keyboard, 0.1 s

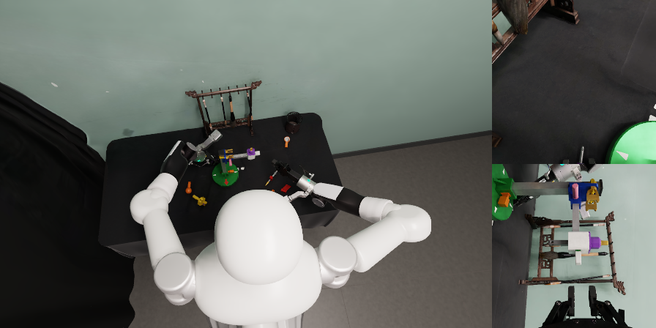R 111 1073 516, -80 -2 61, 3 -100 1, 18. L -193 1246 629, 39 87 32, 64 -1 -77, 25. Camera 1267, -2 90 43, 100 2 0

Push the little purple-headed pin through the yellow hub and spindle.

L> f3 x12
